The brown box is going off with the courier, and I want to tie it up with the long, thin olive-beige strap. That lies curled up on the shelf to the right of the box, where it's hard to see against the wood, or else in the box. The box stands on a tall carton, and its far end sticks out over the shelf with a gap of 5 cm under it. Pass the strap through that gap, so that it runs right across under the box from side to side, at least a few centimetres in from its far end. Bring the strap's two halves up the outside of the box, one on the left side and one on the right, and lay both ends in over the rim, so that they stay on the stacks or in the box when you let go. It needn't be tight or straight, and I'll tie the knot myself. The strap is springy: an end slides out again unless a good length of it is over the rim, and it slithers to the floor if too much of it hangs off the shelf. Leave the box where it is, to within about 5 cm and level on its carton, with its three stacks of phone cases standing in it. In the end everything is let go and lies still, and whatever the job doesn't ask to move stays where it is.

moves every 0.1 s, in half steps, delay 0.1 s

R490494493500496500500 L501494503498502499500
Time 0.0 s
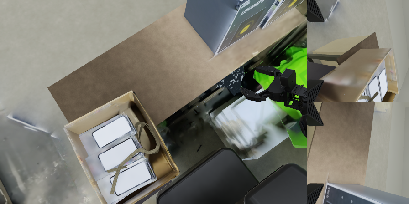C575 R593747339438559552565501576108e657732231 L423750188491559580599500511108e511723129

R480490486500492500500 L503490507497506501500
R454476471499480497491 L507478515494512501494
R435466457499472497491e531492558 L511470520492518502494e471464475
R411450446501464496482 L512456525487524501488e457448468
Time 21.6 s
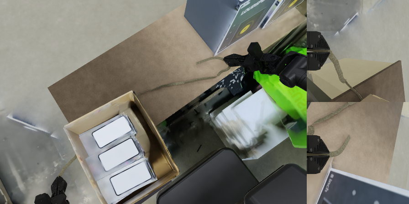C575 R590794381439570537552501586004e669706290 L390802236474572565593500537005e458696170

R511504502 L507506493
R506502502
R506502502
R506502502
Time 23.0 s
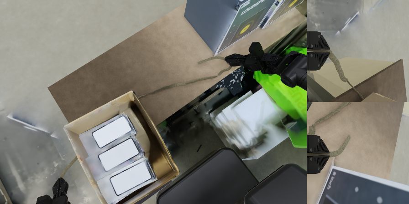C575 R592795381439570537552500585004e669706290 L391803235475572565593500536005e458696169

R516504511
R521504515
R523504516
R523506516
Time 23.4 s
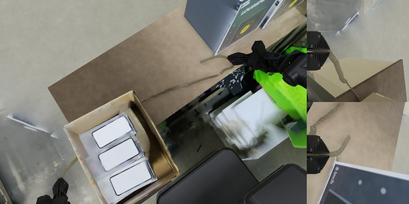C575 R596796383439570537552500586004e669706291 L391803235475572565593500536005e458696169

R523506516
R523506516
R516504511
R509504508
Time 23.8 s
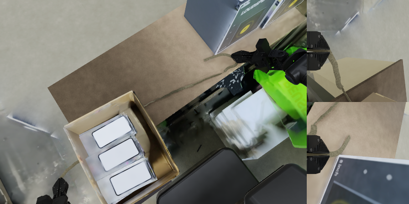C575 R602797386439570537552500586004e668706291 L391803235475572565593500536005e458696169

hold
hold
R496500499
R497500498
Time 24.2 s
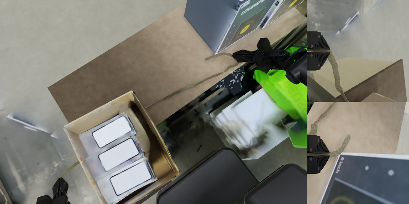C575 R603797387439570537552500585004e668706291 L391803235475572565593500536005e458696168

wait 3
R493490495500498500496 L499486502
R490480493500496500496 L498474503498498499497
R486458488502492501496 L493448510499494497497
R480440484501490503496 L494428515502492497497
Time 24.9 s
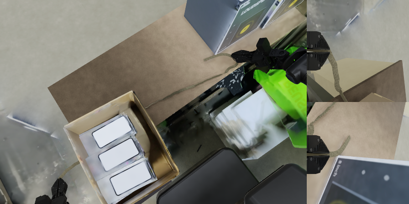C575 R600794386438570535550500587004e669704291 L391800234475573564593500537005e457692165

R464422475502486504496 L492400522502486497497
R451412466504482505496 L496386527501484496497
R435410453504482505496 L500374539503482495497
R427414447503482507496 L503380538505482493497
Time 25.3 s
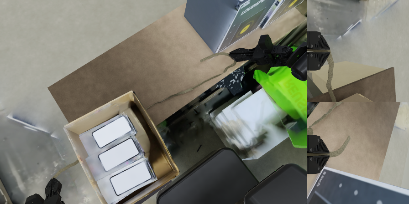C575 R592779380432567530541501591004e675696292 L389783236470575559588498547005e457680154

R414420438503482507496e514472500 L509390536505482493497
R408424439503482507496e507484500 L509396533502480494497
R402422435503482507496 L512402532500480493497
R402422437503482507496 L512400532501482496497
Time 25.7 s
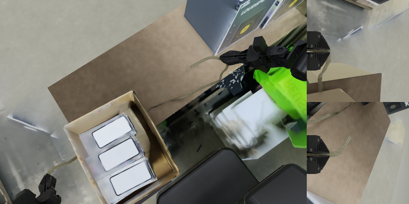C575 R575764367426564522529501596004e677690293 L391763240465577553580495560005e460675145

R397418438504482508496 L514404529501480496497
R397420438503484509496 L514406529500480493497
R394426432502482508496 L522410532500480493497
R393428433503482507496e457550514 L528410537502478494497
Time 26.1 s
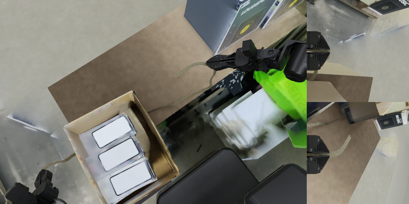C575 R555750354421560513517501598004e674691295 L394746244461580546569492572005e461673144

R388432433503482507496e441558518 L542418541500476493497
R385432431502482508496 L547420545500474493497
R385436431502482508496 L555424550501474491497
R385440428503482507496 L559428548501472491497
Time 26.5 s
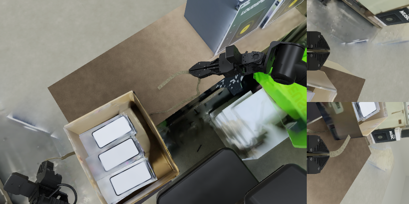C575 R534738340418557504505501600004e663701299 L401730251458583537552489584005e459671147

R386452429501482506496 L569438552501472491497
R386460429502482504496e396538521 L576448555500472490497
R392476431502484501496e390534514 L589466561500470490497
R391486425499484502496 L597478567502466489497
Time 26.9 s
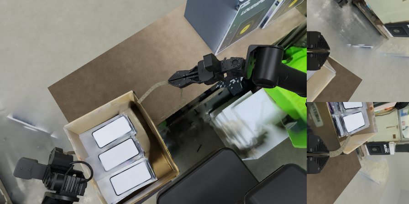C575 R512731326417555494493500600004e644708304 L415718261456586527531486594005e456668156

R398506432501486498496 L609508568501466488497
R403520436502488494496 L613530566499468487497
R413532440501488491496 L609558561499472487497
R419538442501488491496 L601570558498472489497e505482630
